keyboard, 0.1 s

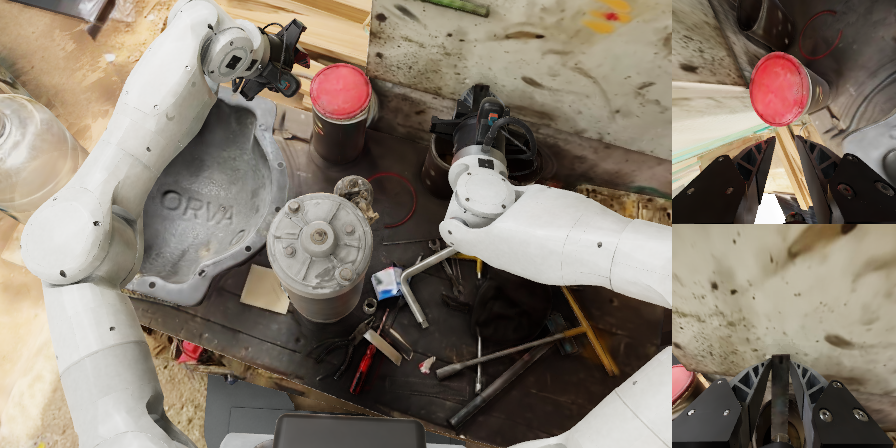R 229 778 473, 17 33 93, 98 0 -18, 22. L -65 825 557, 41 85 34, -64 53 -55, 24. Camera 1060, 0 95 32, 100 0 0

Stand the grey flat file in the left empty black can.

R> d1 f27 w3 k1 x22 L> z2
